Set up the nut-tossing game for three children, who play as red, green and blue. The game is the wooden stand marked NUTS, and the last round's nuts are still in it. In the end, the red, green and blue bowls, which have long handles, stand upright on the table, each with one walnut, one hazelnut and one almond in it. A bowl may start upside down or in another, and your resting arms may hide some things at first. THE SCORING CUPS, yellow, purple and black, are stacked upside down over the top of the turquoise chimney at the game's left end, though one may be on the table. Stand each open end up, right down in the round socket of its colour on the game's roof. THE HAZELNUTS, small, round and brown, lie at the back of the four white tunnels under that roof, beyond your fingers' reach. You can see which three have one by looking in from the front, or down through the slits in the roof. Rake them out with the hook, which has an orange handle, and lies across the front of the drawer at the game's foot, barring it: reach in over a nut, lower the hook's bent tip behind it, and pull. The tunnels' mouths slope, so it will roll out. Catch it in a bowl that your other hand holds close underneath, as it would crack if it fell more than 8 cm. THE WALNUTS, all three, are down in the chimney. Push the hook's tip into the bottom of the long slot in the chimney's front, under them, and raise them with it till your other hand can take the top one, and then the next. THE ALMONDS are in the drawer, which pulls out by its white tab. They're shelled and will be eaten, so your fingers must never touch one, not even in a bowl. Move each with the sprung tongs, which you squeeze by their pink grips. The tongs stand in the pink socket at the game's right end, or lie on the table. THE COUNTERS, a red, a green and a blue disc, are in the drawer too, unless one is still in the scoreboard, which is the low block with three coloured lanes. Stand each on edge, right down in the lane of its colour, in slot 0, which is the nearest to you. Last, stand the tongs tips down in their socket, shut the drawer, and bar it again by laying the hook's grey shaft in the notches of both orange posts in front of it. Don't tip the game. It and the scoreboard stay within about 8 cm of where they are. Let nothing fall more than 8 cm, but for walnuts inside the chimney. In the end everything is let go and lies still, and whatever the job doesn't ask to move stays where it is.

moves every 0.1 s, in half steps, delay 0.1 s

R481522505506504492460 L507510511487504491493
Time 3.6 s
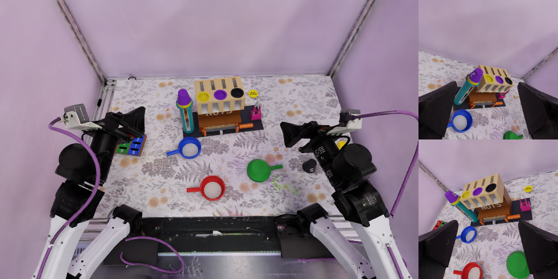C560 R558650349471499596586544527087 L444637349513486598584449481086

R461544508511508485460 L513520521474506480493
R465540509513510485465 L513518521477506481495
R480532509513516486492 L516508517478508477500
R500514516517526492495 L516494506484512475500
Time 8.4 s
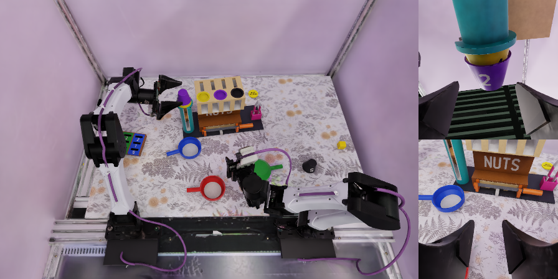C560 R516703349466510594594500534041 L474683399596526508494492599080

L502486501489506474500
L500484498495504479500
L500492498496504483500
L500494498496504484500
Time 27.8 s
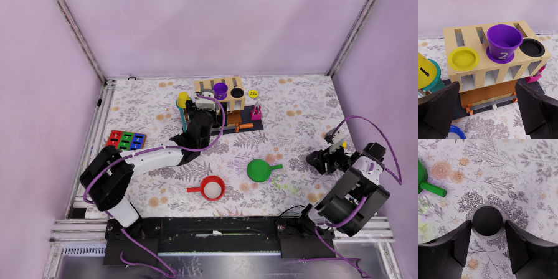C560 R597723356451553569582501557049 L498687391518514597598491484079

L518414487468536454500
L520398489471534449500
L522392490473530449500
L520392489473528449500
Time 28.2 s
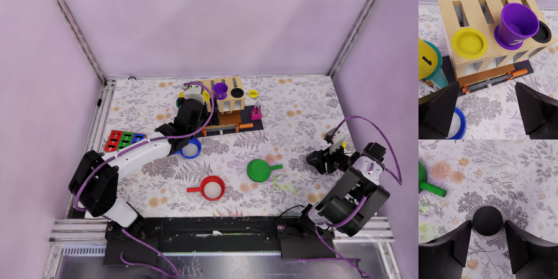C560 R598723356451553569582501557049 L494691390529536588594474480079

L520394489473526449500
L520392491473522449500
L521394493473520449500
L522398497474520451500
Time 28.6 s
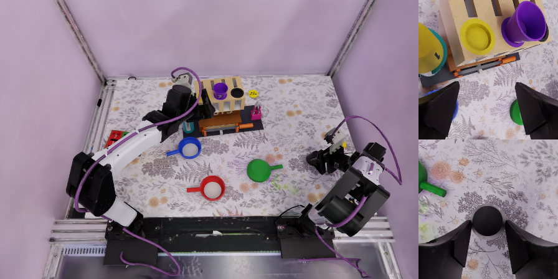C560 R598723356451553569582501557049 L490688389540552575587453487079

L521410501472518451500
L519420502470516454500
L519422502470514454500
L519416502472512453500
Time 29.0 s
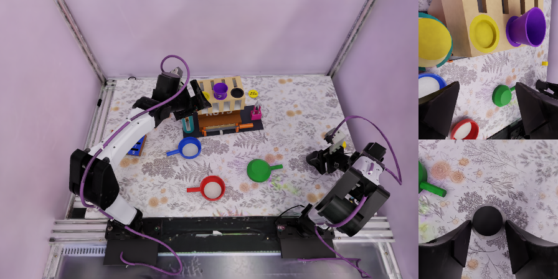C560 R598723356451553569582501557049 L487688389548563561579438502079

L520412505474512453500
L518412506476510454500
L516416508476508454500
L515418509476506454500
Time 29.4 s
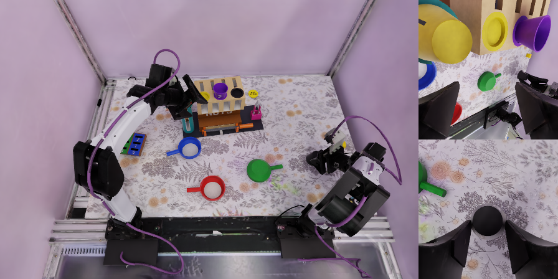C560 R598723356451553569582501557049 L485687389556568547568430521079

L515420511476506454500
L513420511476504454500
L513420511476504454500
L511420512477504456500
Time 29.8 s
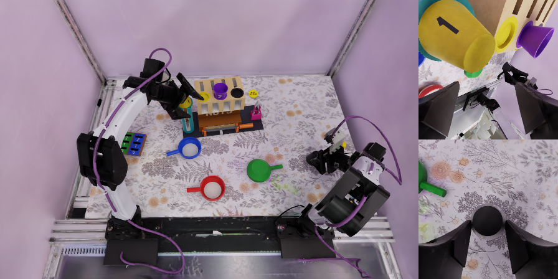C560 R598723356451553569582501557049 L483687390563570534556429542079

L510420514479502456500
L510422514479502456500
L508424515478500454500
L508424515476500454500
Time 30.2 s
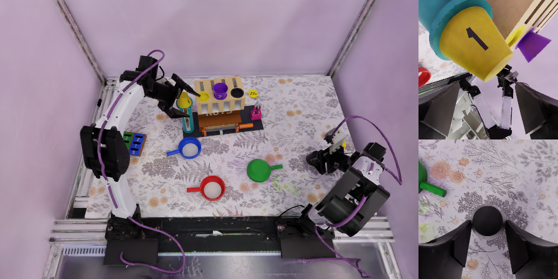C560 R598723356451553569582501557049 L482687390570568524545433559079

L506424517478500454500
L506424517478498454500
L506426517478498454500
L504426517478496454500
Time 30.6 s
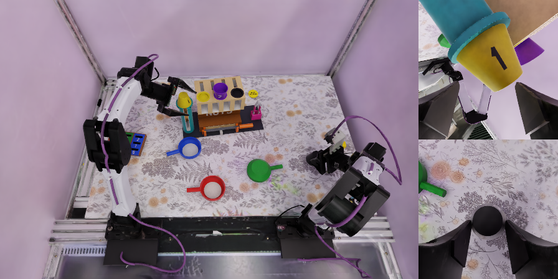C560 R598723356451553569582501557049 L480687392578561512531445578079

L503426520478496454500
L501428520478494454500
L501428520478494454500
L499430521478494454500
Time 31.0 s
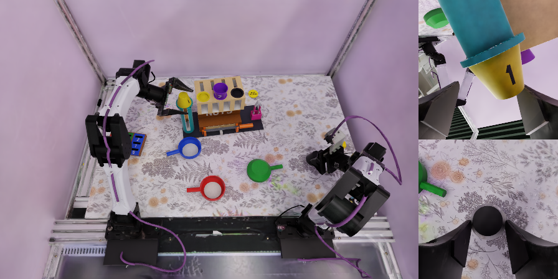C560 R598723356451553569582501557049 L478688393585553506518461590079

L499430523480494451500
L498432525480492451500
L496430528479492449500
L494432526477490448500
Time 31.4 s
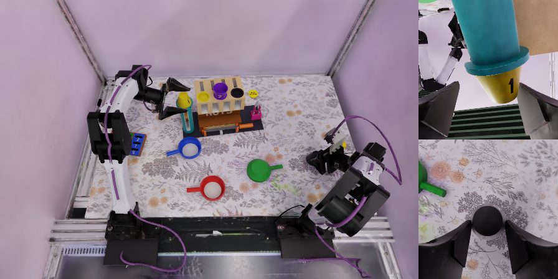C560 R598723356451553569582501557049 L477687395591541502507479598079

L495438528475492448500
L493444529475492448500
L494460526490494457500
L496472517502496465500
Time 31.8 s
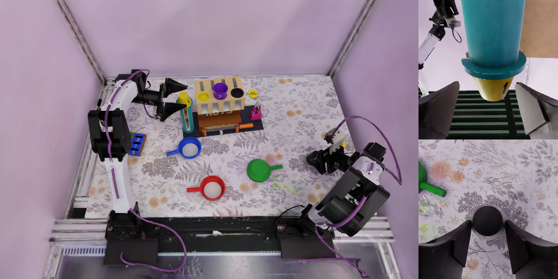C560 R598723356451553569582501557049 L476686398596529502499498600079

L497476513512500472500
L499466513520502474500
L499458513525502477500
L498458511523502478500
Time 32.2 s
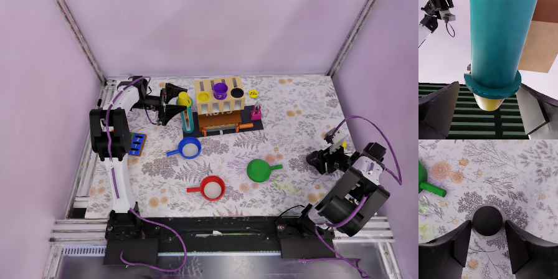C560 R598723356451553569582501557049 L476691399597524502496506600079

L498462509522502480500
L498460509522502482500
L499464506522502482500
L499468504520504483500
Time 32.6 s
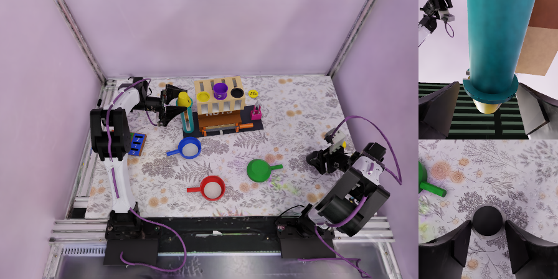C560 R598723356451553569582501557049 L476693399597523503495507600079

L499462506520504483500
L499454506522504482500
L500446508525502484500
L500442508527502483500
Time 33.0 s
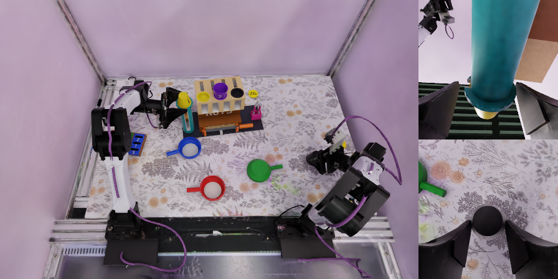C560 R598723356451553569582501557049 L476696398597523502495509599079

L499442506527504483500
L499438506527504483500
L499438506525504484500
L499446506521502487500
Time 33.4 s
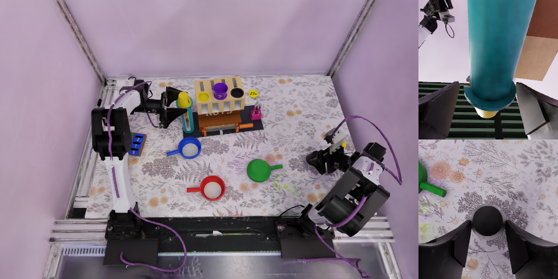C560 R598723356451553569582501557049 L476694399598520503496505600079

L499460502516502490500
L500472500511500493500
L500478498505500497500
L500484498
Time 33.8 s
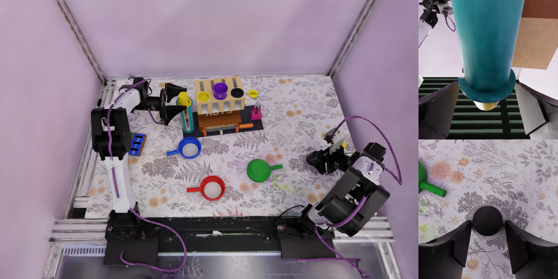C560 R598723356451553569582501557049 L476690400599515503497498600079

L500492498
hold
L500506500
L500506500
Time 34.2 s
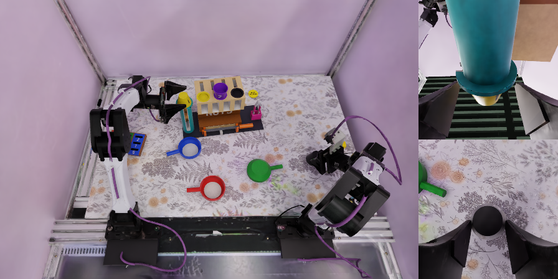C560 R598723356451553569582501557049 L476689400599515503497497600079

L500506500
L500506500
L500506500
L500506498
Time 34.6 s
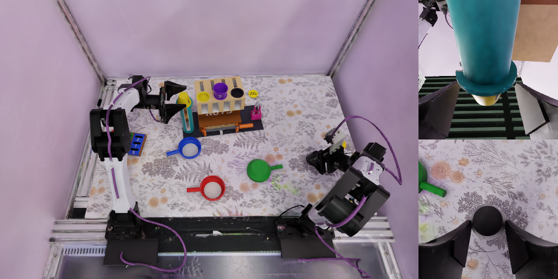C560 R598723356451553569582501557049 L476689400599515503497498600079

L500506498
L500506498
L501506498
L500510498
L500516498496500501500
L500514498
L500514498
L500514498
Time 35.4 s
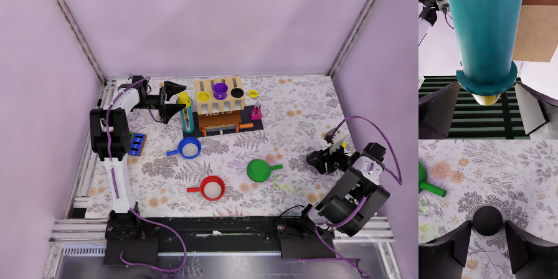C560 R598723356451553569582501557049 L476689400599515503497499600079

L500514500
L500514500
L500514500
L500514500
L500514500
L500514500
L500514500
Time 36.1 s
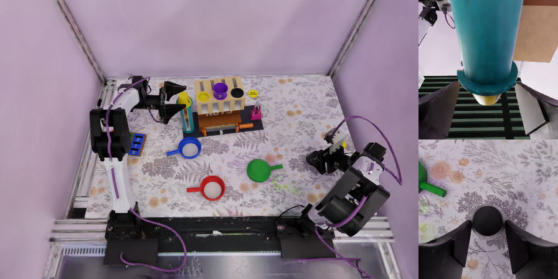C560 R598723356451553569582501557049 L476689399599515503497499600079

L500512500
L500510502
L499508502
L500508502
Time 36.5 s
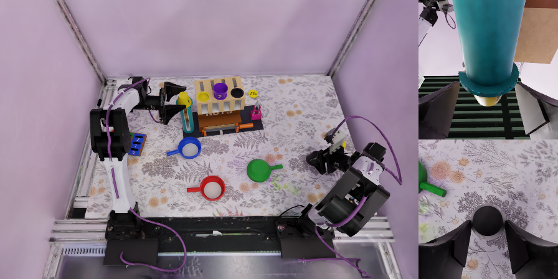C560 R598723356451553569582501557049 L476689399599515503497499600079

L500508502
L500504502
hold
hold
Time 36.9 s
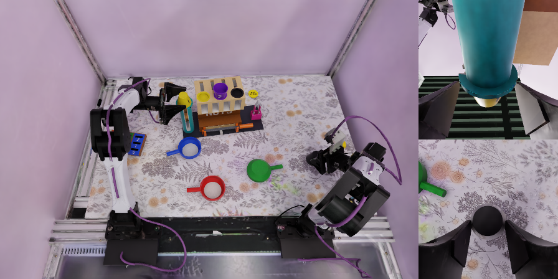C560 R598723356451553569582501557049 L476690399599515503497500600079

L500500502499500502460
L500500502500500502460
L500498502500500500470
L502496500500500500490
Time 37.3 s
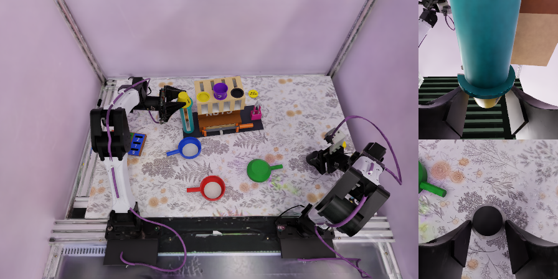C560 R598723356451553569582501557049 L475691400599515503497500600048

L502496500500500500490
L502496500500500500490
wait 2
L503468495499500502490
L502440489497502505490
L504422491511504510490
L505408495526506514490
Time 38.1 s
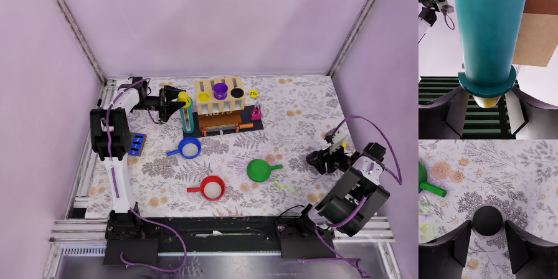C560 R598723356451553569582501557049 L475687400598518503497503600048

L506430492542508519490
L508458490547510524490
L509484487548510527490
L512492489551512531490
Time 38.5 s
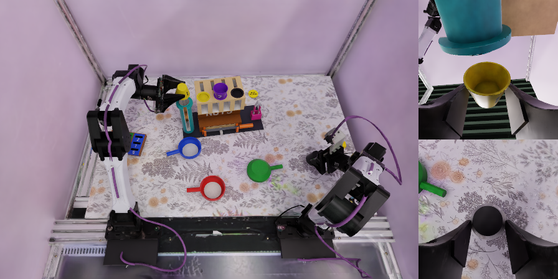C560 R598723356451553569582501557049 L475679400596527504500484599048

L510496491555512530490
L512490491559514531490
L513490493561514530490
L511484493563514532490
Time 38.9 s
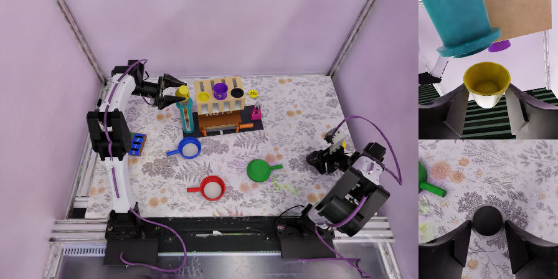C560 R598723356451553569582501557049 L476683400592540506508467594048

L511476493567514531490
L509464496574514531490
L510454498577514530490
L510454498579514530490
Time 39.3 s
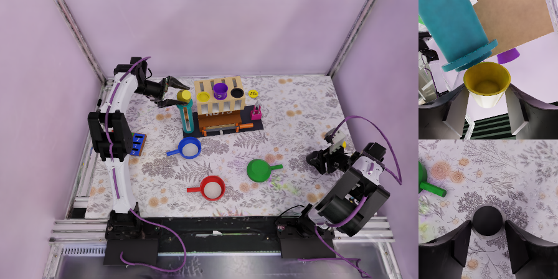C560 R598723356451553569582501557049 L477685399585551510520450584048

L510460500577514528490
L508472500573514529490
L509478502571514530490
L507480504571512530490
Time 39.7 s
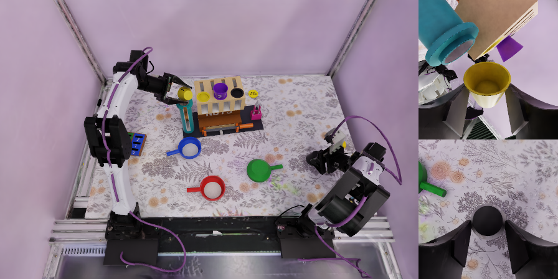C560 R598723356451553569582501557049 L478683398579558520533433567048

L508478506571512530490
L508472508574512531490
L509466512576510531490
L510468514576510531490
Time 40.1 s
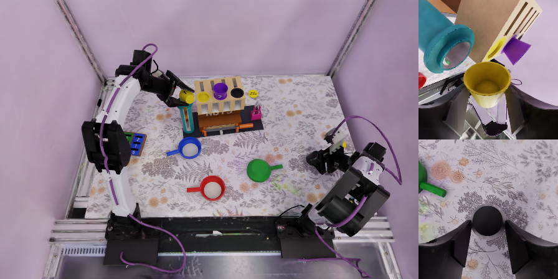C560 R598723356451553569582501557049 L479684397571564529546426549048

L508468515576508531490
L507464519577508528490
L507462521577506528490
L508460523579506530490
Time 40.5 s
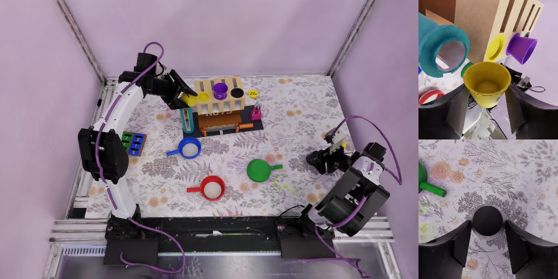C560 R598723356451553569582501557049 L481685396564565541558424528048

L508456525579504530490
L509454527579504530490
L507450529579502530490
L507448529579500530490
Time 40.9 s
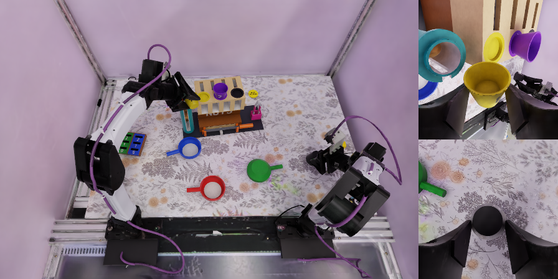C560 R598723356451553569582501557049 L482686395557562555570429508048

L507446529579496528490
L507442529581494528490
L505438530581492528490
L504434532583492527490
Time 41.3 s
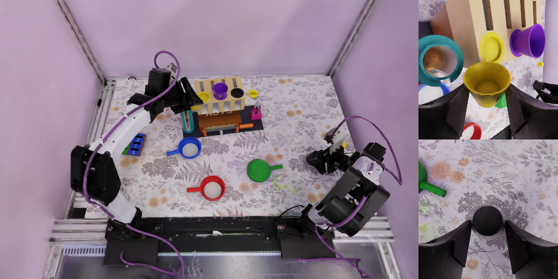C560 R598723356451553569582501557049 L484687394549556566579439493048

L504430532580488526490
L504428532580486524490
L505424530580482524490
L503420528579480522490
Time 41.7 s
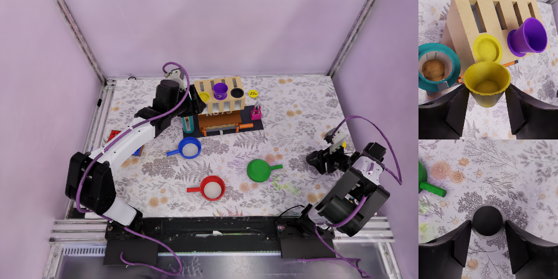C560 R598723356451553569582501557049 L486688394541544580588458478048

L502418526579474522490
L499416523577470520490
L497412521577466518490
L494412518574464515490
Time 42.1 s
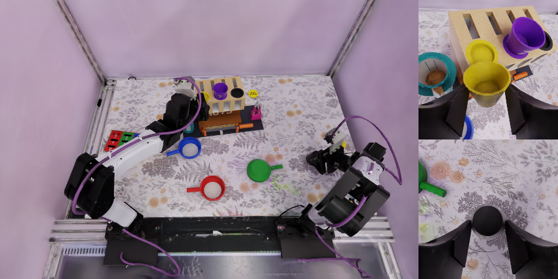C560 R598723356451553569582501557049 L490688394531527591594478475048

L494418516569460514490
L495430514563456513490
L494442510557450513490
L489444505552444510490
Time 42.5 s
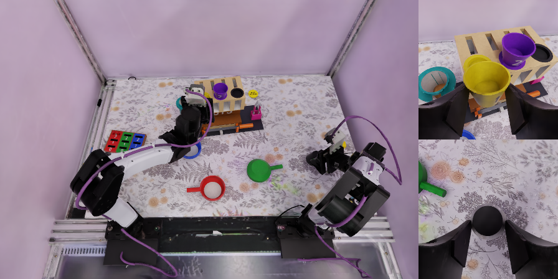C560 R598723356451553569582501557049 L493684394516507598599495484048

L482442509548440505490
L473440515544438502490
L473440531533454494490
L476432543528470487490
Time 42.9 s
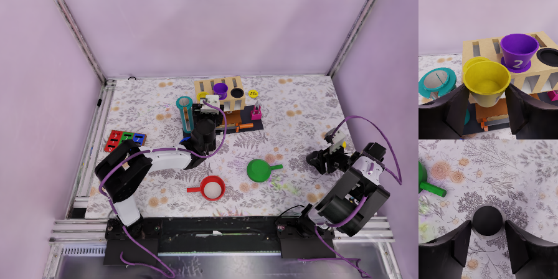C560 R598723356451553569582501557049 L495686394498494600600507502048

L476434547522484482490
L478438553520490483490
L478450545517492484490
L479464540514494488490
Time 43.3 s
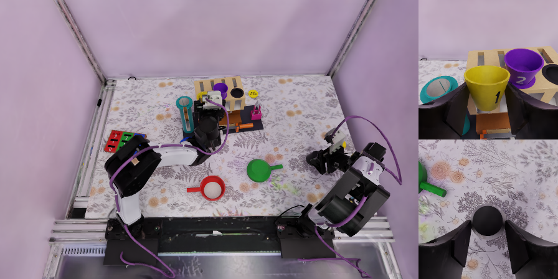C560 R598723356451553569582501557049 L494682399491488599599504510048

L481474533512494491490
L493476529510498491490
L498478525510498491490
L500478525511500493490
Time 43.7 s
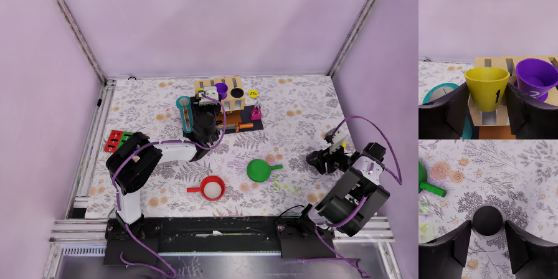C560 R598723356451553569582501557049 L491683403487487598599503513048

L500480525511500493490
L499478523509500494490
L500478516509500494490
L499476513509500494490
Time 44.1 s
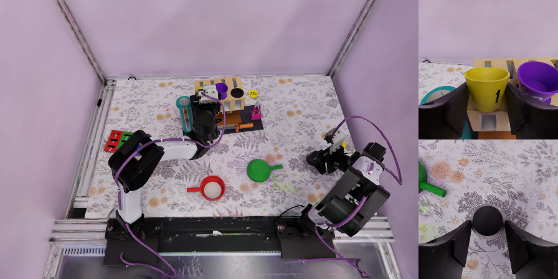C560 R598723356451553569582501557049 L491684405487487598599503513048

L500476510509500494490
L500476510509500494490
L500476510509498494490
L500476510509500494490
L499474506509500494490
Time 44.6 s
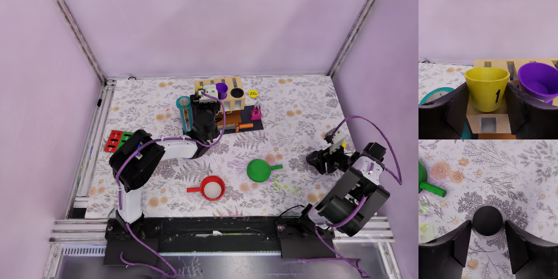C560 R598723356451553569582501557049 L491684406487486598599503514048

L500476502507500494490
L502482500505500497490
L501488498
L501494498
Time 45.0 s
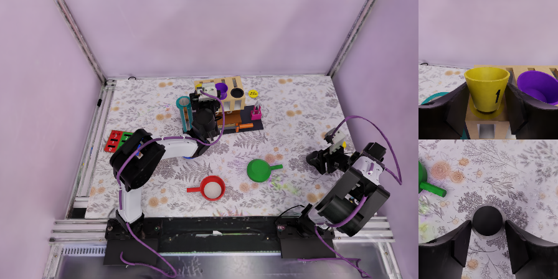C560 R598723356451553569582501557049 L490681407486484598599500514048

hold
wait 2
L501502506
L500502510500502498490
L500504516
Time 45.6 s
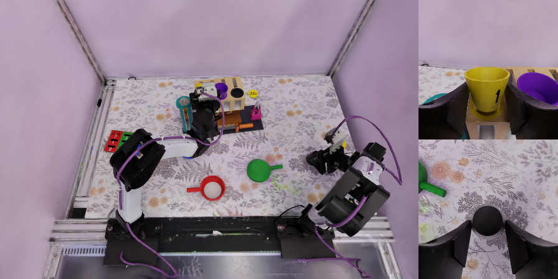C560 R598723356451553569582501557049 L491681407486483598599500514048

L499508515
L497518513
L498528509
L498534509497500503490
